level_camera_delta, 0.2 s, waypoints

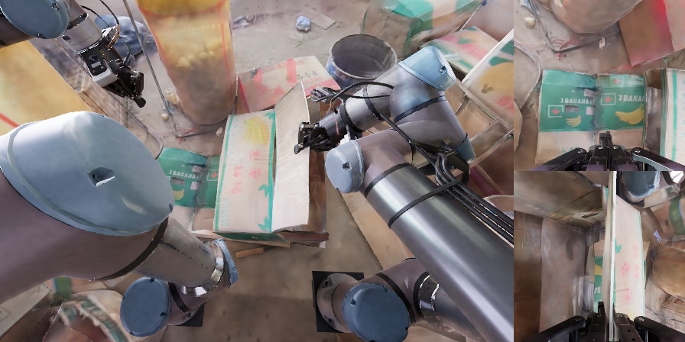R 108 493 296, -55 84 4, -83 -55 7, 5. L -351 471 448, 22 97 -13, 97 -23 -6, 0. Camera 945, -1 91 42, 100 1 0

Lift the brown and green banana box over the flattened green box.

R512520497500499503495 L500500500500500500499
